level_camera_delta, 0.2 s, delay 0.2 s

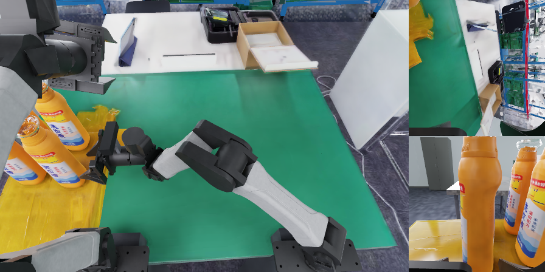R -338 636 343, -100 3 -4, -4 3 100, 74. L -195 329 434, -3 58 81, 15 -80 58, 74. Camera 736, 1 81 58, 100 -1 0

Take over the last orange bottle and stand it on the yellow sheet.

R507478506502501502501 L500500500
